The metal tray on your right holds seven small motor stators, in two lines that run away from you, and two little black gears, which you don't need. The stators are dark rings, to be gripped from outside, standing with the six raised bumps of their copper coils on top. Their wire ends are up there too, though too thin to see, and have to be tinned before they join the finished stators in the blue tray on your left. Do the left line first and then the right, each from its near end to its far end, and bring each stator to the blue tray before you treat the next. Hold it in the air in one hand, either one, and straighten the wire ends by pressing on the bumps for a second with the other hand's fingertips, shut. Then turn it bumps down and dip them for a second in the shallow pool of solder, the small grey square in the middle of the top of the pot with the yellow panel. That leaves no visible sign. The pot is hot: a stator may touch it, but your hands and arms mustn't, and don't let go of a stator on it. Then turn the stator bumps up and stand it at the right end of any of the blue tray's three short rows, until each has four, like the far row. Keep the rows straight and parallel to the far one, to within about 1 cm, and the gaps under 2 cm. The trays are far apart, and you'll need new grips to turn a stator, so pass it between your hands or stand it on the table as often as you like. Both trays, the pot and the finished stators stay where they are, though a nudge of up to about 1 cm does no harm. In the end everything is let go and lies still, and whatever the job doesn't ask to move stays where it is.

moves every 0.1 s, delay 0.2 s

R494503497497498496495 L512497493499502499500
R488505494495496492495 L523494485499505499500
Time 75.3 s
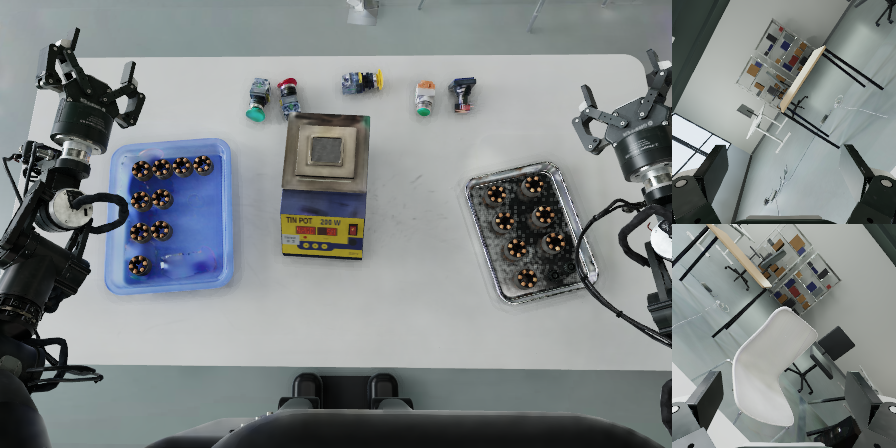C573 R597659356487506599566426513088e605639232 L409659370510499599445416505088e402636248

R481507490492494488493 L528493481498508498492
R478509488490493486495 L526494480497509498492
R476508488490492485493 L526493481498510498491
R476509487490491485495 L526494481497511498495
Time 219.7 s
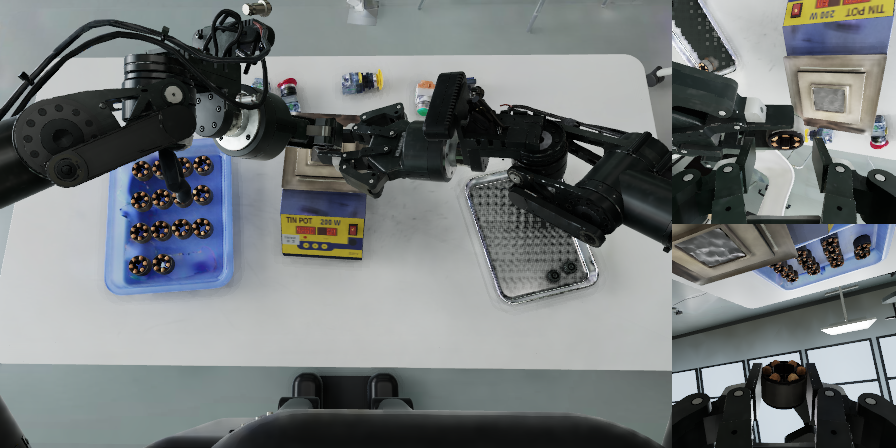C573 R492655322411539524468483407034e591602270 L491648321545585528589460477050e417571268

R500500499479509505490 L490481495502499500500
R500500499459518511490 L492487493503499500500
R500500500452521513490e506518494 L494495495503499500500
R500501499452521512490e505518494 L497501497503499500500
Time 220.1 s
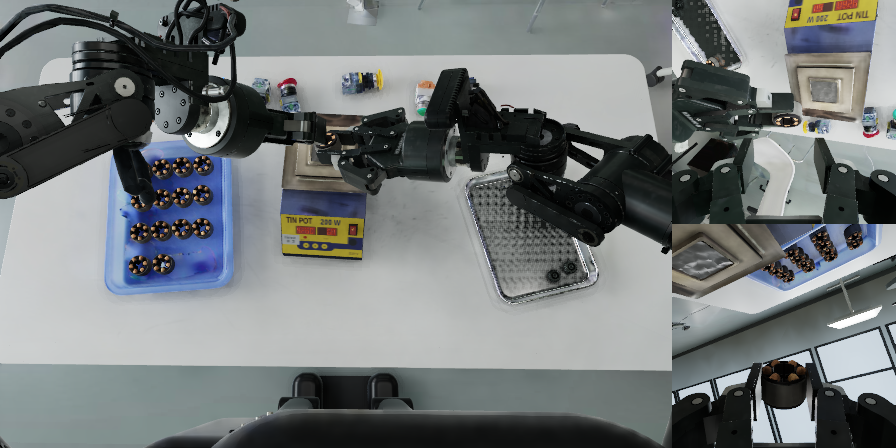C573 R491655322411539524461462416034e591603269 L486639318545584529589460477051e414564263

R501501499452521513490 L499505497503498499500e501494496
R500501498452520513490 L500506497503499499500e502494496
R500502499452521512490 L500505497503499500500
R500501500452521512490 L501505497503499500500
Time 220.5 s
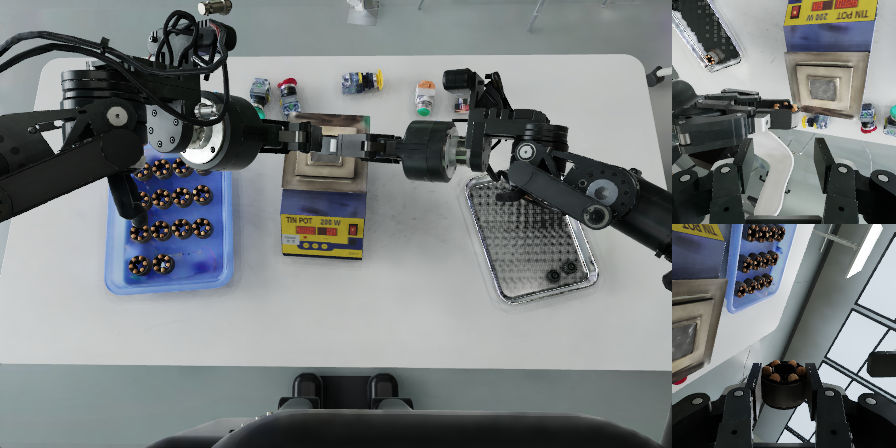C573 R492655322411539524456413478034e592609267 L486640317546582534589460477051e412563260

R499501498452520513490 L501507498503499500500
R500501500453520512490 L502509499503499500500
R500501500453521512490 L507519505
R500500500452521512490 L513527510
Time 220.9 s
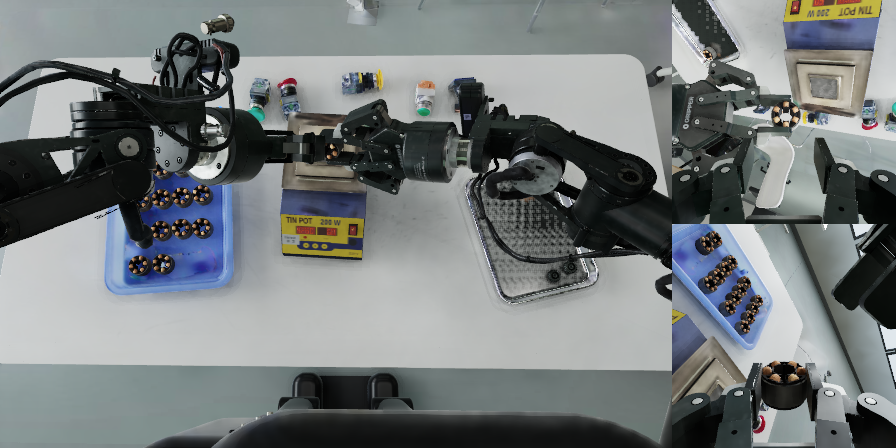C573 R492655322411539524479418554034e593612266 L487642316546580539589461477051e412563261

R499501498472511507490 L515531513
R499501499494502502490 L515531513
L511524510
L506517506
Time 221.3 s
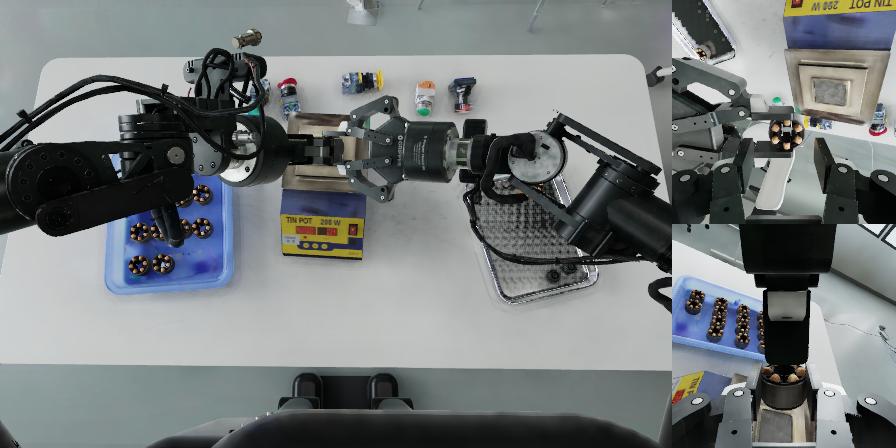C573 R492656322411539524504454589034e593614266 L492651320546580539589461476051e418567266

L502508504
L500504502
L499501502500500500471
L499501502500500500471
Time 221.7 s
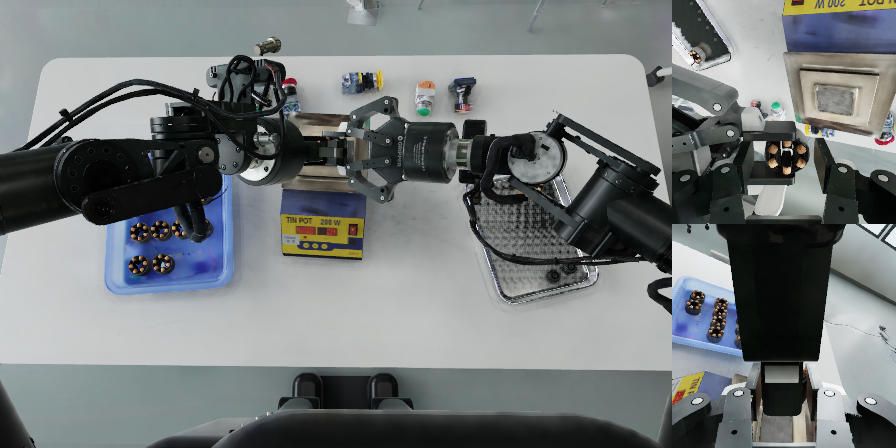C573 R492656322411539524504454589034e593615266 L495657322546580539589461476051e422570270

Re500493502 L499501501500500500481
Re500493502 L501500500500500500488
R514494497501499499516 L493494495499497500488
R528490494501499498516 L484489489498494500488
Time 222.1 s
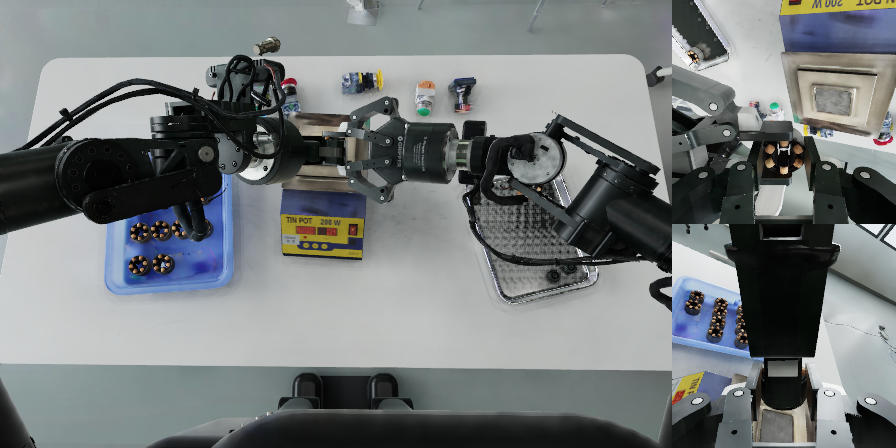C573 R492656322411539524504454589034e594614265 L494657323545580539589461477035e421570270

R537490496501500497511 L477488489498493500490
R535499499504496492500 L476500489495489500490
R535509503507493487500 L473513490493483500490
R535515507508491484500 L472520489492481501490
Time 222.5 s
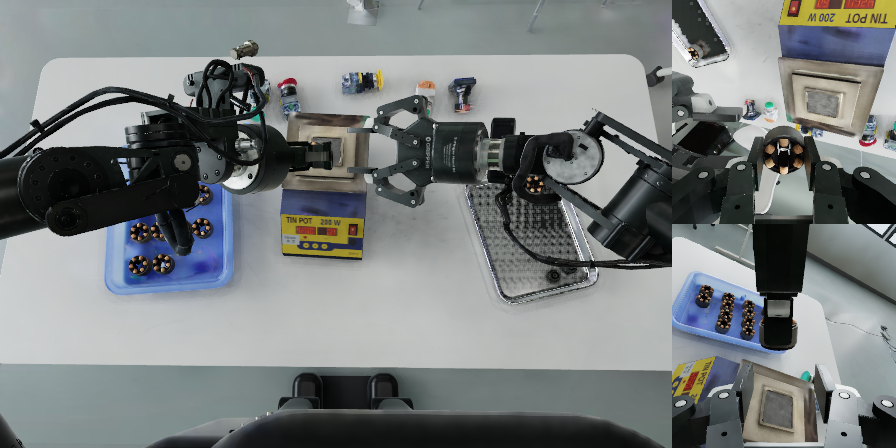C573 R502653319412542522499452588049e599609263 L489654318543581540590459486035e417568267

R534516507508491484500e497475506 L473522488491482501490
R533516508508491485500e496474506 L474522488491482500490
R534515509508491484500 L473522488492482500490e499500499
R534516508508491484500 L472522487491482501490e500499499
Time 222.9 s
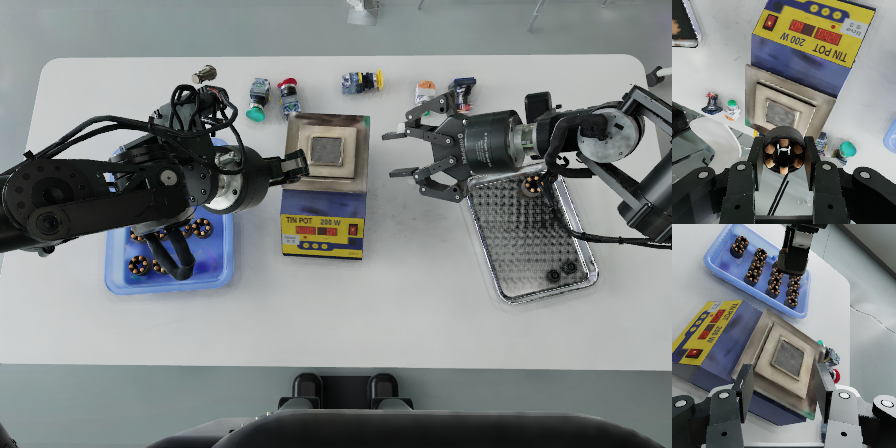C573 R515660320420558516476446581049e600602263 L479661314532586540590459514035e414568266

R532516506508491485500 L474519489492482501490
R532516506508491485500e494482504 L475520489492482500490
R532515507508491485500e493481504 L473522487491482500490
R532514508509491484500 L472522486491482501490e497504501
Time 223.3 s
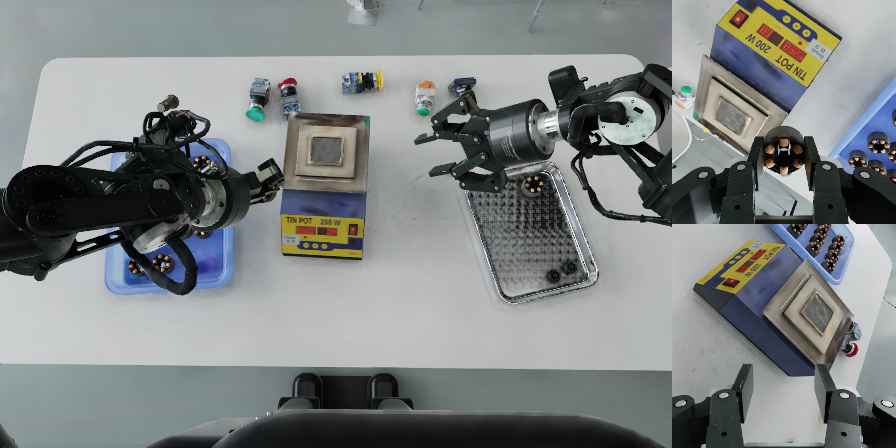C573 R529667323433573513453445569049e599597265 L469669310522590537583462542035e413570266

R532515507509491485500 L473521487491482501490e498504501
R531515506508491485500 L474520488492482501490
R532515505507491485500e493486503 L473520489492481500490
R531514505507490485500e492485503 L473521488491481500490
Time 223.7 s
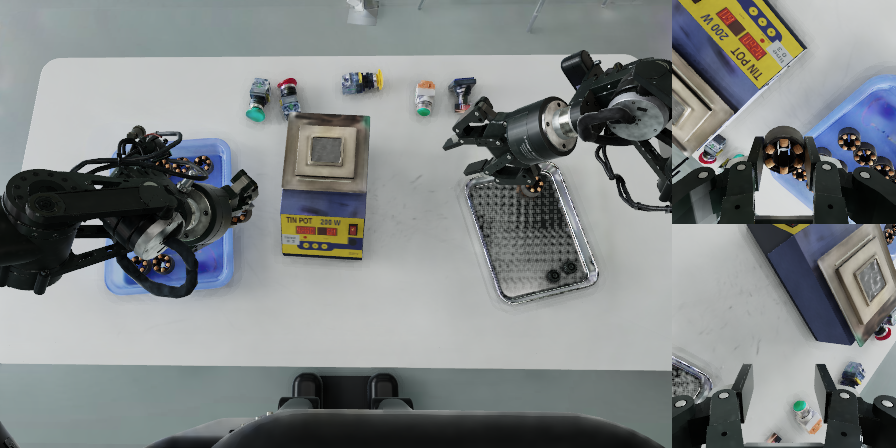C573 R542674325450585515432451555049e597592266 L458677305513594530569469566035e411572266

R533514507508490484500 L473521489492481500490
R532515506508491485500 L472521488492482500490e497507501
R532516504508491486500 L472521488491482500490e498506501
R532516504507491486500 L473520489492482501490
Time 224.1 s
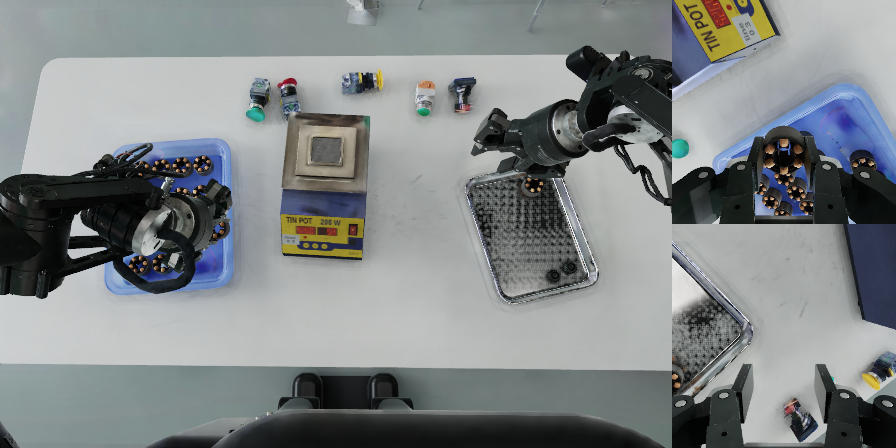C573 R555681328468593519415463538049e595589267 L448685300506597522548478585035e408577267

R533516503507492485500e498496501 L475521488492481501490
R532520502506492487500e499500501 L477523489492483500490
R529521502505493489500 L480524493493486500490
R529522501504495490500 L483523493494488500490
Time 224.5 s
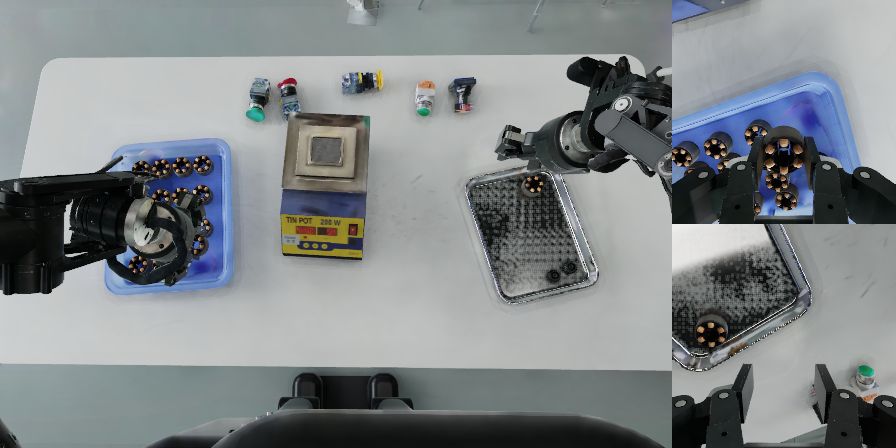C573 R568687330486595527405479522049e595589267 L438693296502599512525488596035e407581267

R518514498501497494500 L490514495496493500490
R512514498501498496500 L494514497497495500490e506506505
R511516499502497495500 L494517498498495500490e508508507
R512518496501498495500 L492518498498496501490
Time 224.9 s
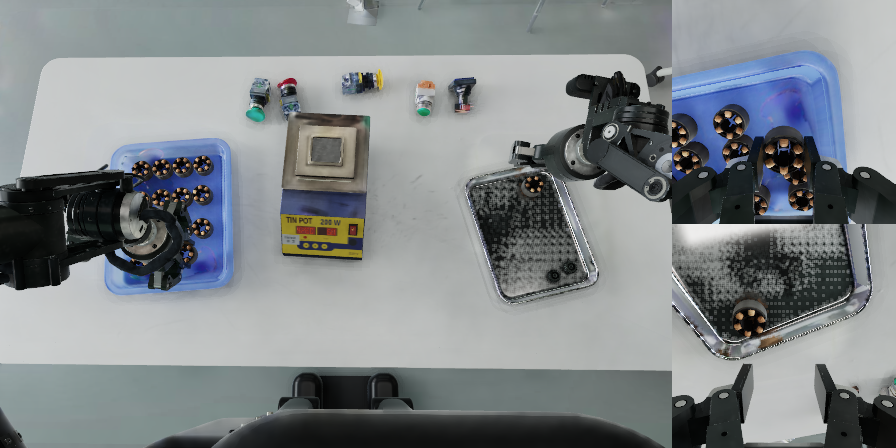C573 R577694332495595532402490514049e595592267 L433700295501600505510495599035e406586268

R509514497501499497500 L494515497497496500490
R509511497500499497500 L496512497497496500490
R508509498500499497500 L497510498498497500490
R507508499500499498500 L497508499
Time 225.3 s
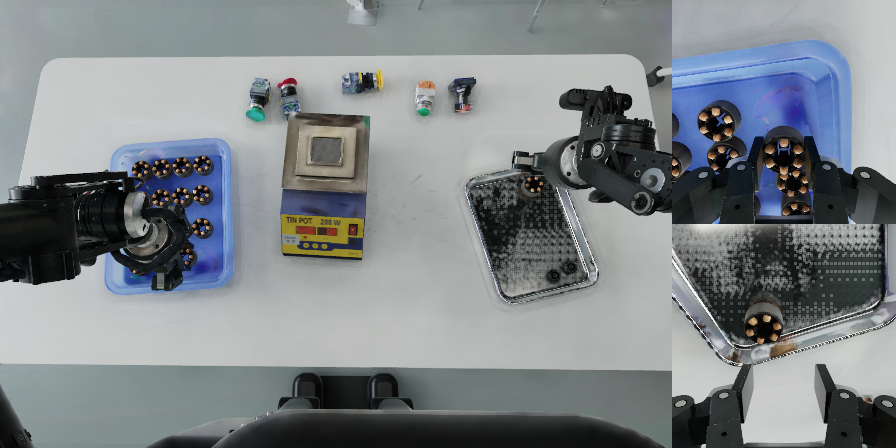C573 R580700332499594535401495511049e594595268 L431707295500600503504497600035e408589270

R507508498500499498500 L497508498499498500490
R507507497500499497500 L497508498499497500490
R507507497500499498500 L498508499
R506505497 L498505499499499500490
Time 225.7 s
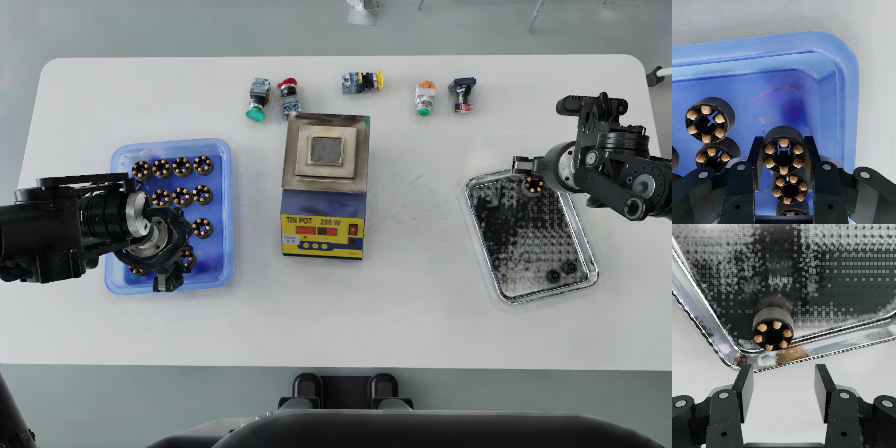C573 R581703332501593536400498509049e593597268 L430710294500600501501499600035e408592270

R505503498 L499502499
R504501499
R504500498
R504500498
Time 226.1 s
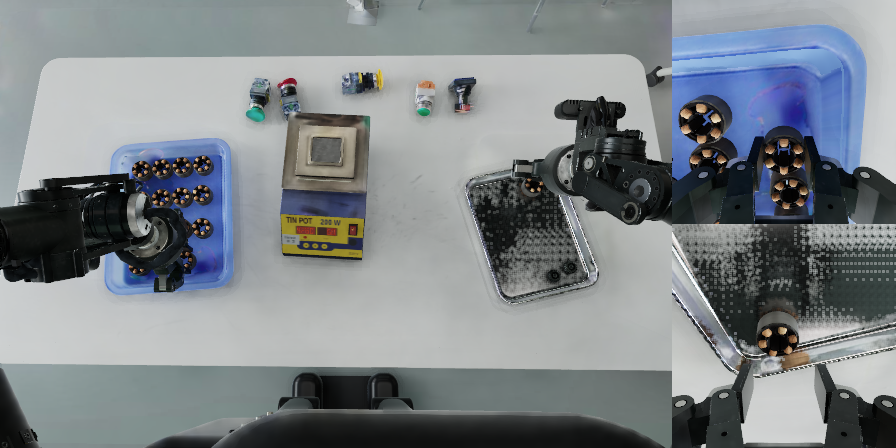C573 R582704332502593536400499508049e593598268 L429711294500600501500499600035e408594271

R504500498
R502500499
hold
hold
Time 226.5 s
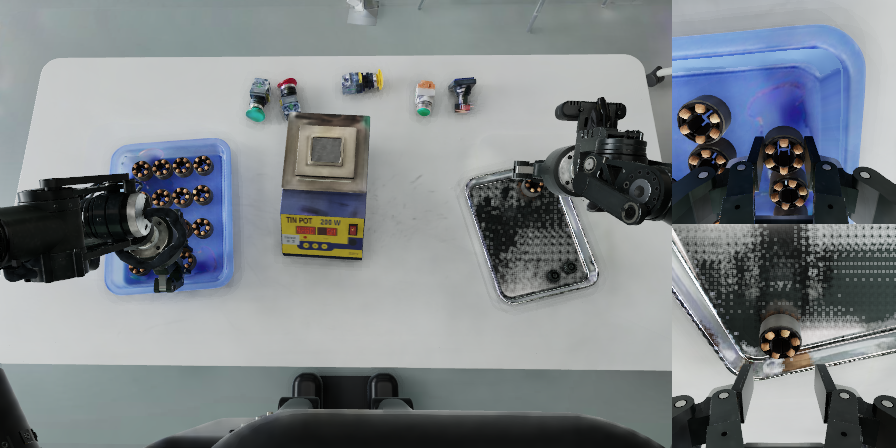C573 R583705331502593536400499508049e593598268 L429711294500600500500500600035e408594271

hold
hold
R500507495 L500500500500500500514
R501514491 L500500500500500500510
R501519490 L500491500500500500507
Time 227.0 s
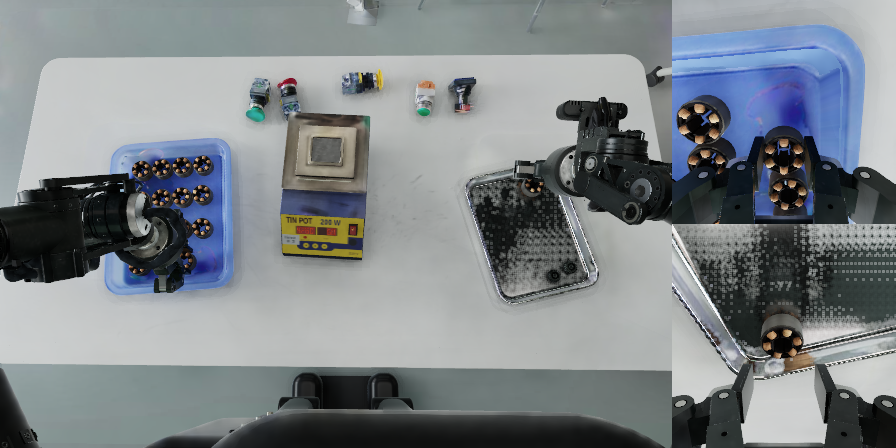C573 R583705331502593536400499508049e593598268 L429711294500600500500500600036e408593271

R500519493 L500482500
R499513497 L504472501501500498500
R499509498 L508466502502501496500
R499505499 L506473502502501497500
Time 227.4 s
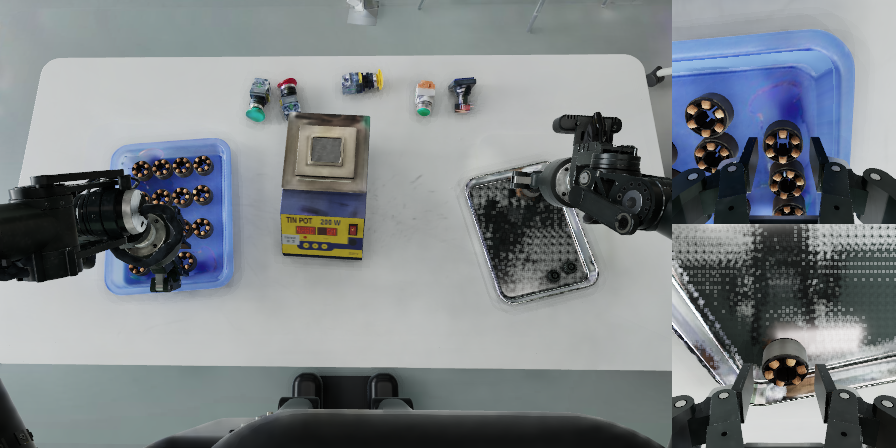C573 R583710329502593536400499508049e593601268 L430707294501600500500500600044e407590270

R499503499 L514478503503502493507
R499502499 L524478502504503488507
L522482503504503489505
R499501499500499499474 L521482504505503489500
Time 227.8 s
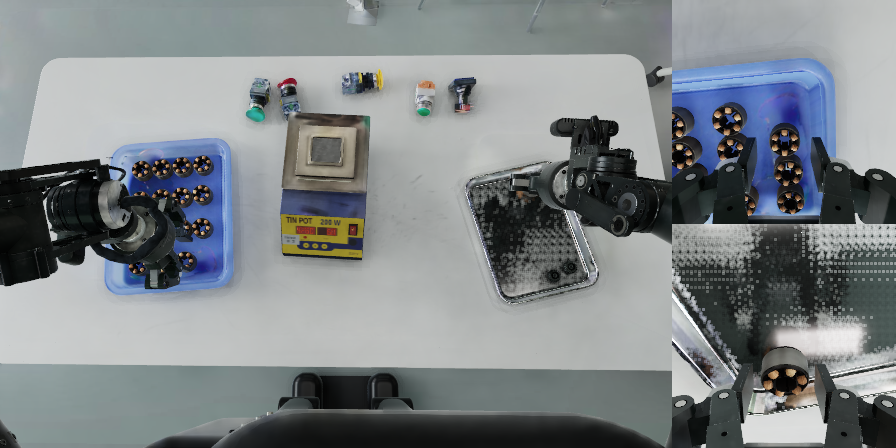C573 R583712329502593536400499508049e593603268 L435696294510599503502497600048e404583266

R499501499500499499474 L527479504506503487500
R500501499500500500483 L522482503505502489500e494492492
R500486499500500500489 L524480502505503488500e494493491
R500471499500500500489 L530476503506504485500
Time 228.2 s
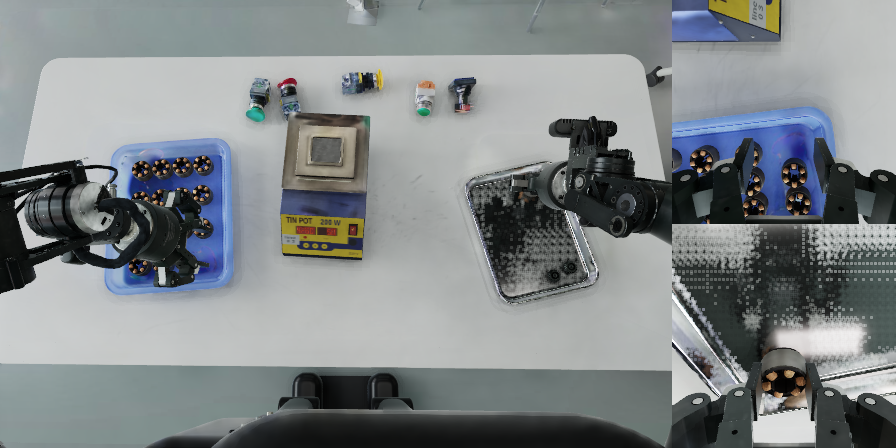C573 R583712329503593536400500508034e593602268 L445689295528596508505490599051e399580261

R495462501502499502489 L529477504506504486500
R490462499504498505490 L523481503505503488500
R488463496504498506490 L522482501504503489500
R493475499503499504490 L513489500503502494500
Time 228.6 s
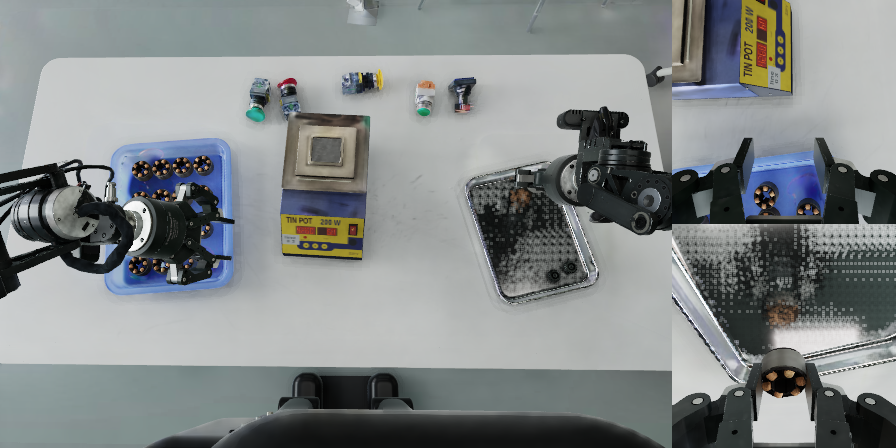C573 R581702327500593536400498506034e596595266 L456680296546588513507482598051e396579258

R488478497504498506490 L514489501503502493500
R480475492505496509490 L520485502504502490500
R476471491506495511490 L522483502504502489500
R486480496505497507490e514495485 L514490500502502493500
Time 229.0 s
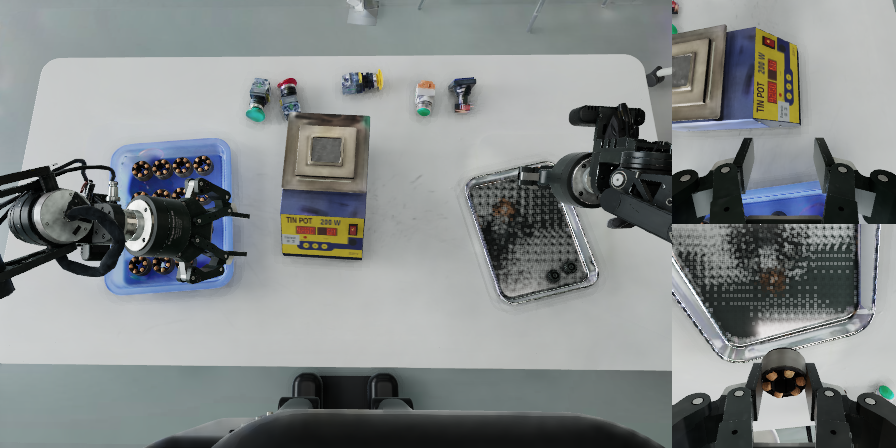C573 R576692325491591540401489503034e601588261 L463675296557581515507477597051e395579256

R487481495504498507490e514496484 L514490500502502493500
R482477491505497509490 L519485501504502490500
R477472490506496511490 L523482502505502489500
R486480495504497507490 L514490500502502493500
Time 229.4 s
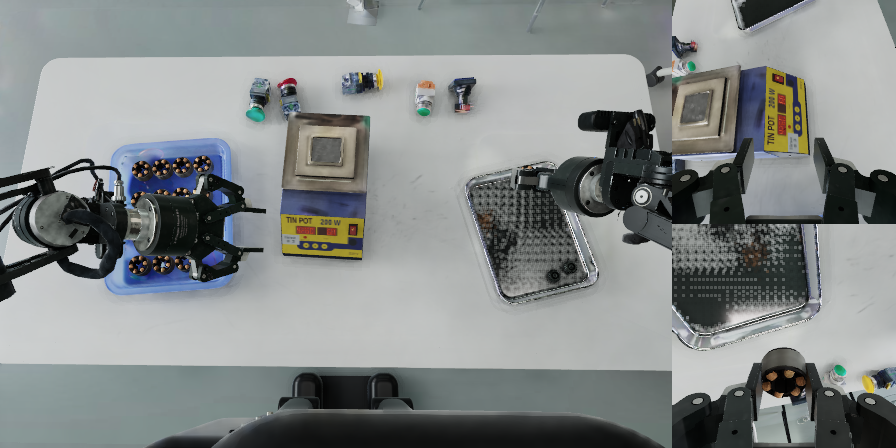C573 R568683322478586545403477496034e607585255 L471669297568572516507472596051e394580256

R486481495504497507490 L514490500502502493500
R480475492505496509490 L519486502504502491500
R477471490506496511490 L523483501504503489500
R486481495505498507490 L515490499502503493500
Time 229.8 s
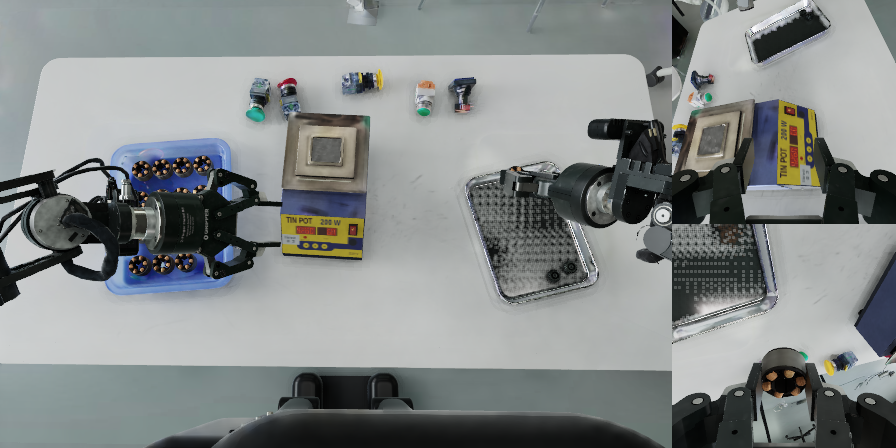C573 R561675318465580549407466489034e611583249 L478663297577562518506467594051e394582256

R486481494505497507490 L514490501503502493500
R480475492505496509490 L519485502504502491500
R477471490506496511490 L522484501504503489500
R486481495504497507490 L514490501502502493500
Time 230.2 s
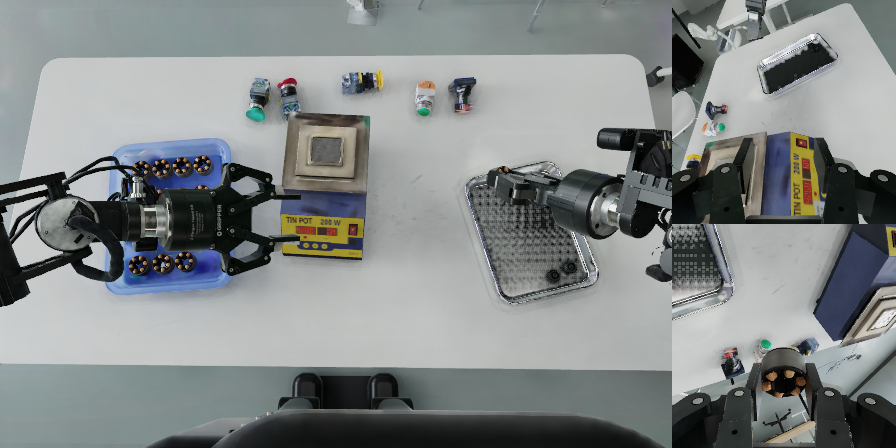C573 R553667315453572552412456482034e614581243 L485658298584551517504462592051e394584257

R486482494504497507490 L514491500502502494500
R481475492505496509490 L520485501504502491500
R477471489506495511490 L523483501505503489500
R486482494504497506490 L514491500502502493500
